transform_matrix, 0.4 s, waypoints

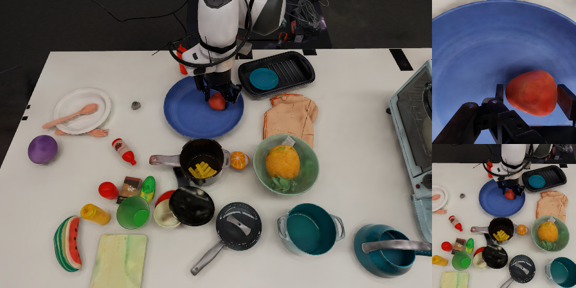R 503 -163 31, 0 0 -100, 42 91 0, 62. Camera 976 -170 661, -45 0 -89, 0 100 0
matrix: -0.906 0.424 0.000 0.503 0.424 0.906 0.001 -0.163 0.000 0.000 -1.000 0.031; gripper: 0.062

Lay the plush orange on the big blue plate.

matrix: -0.898 0.439 -0.011 0.509 0.439 0.899 0.008 -0.159 0.013 0.003 -1.000 0.069; gripper: 0.068
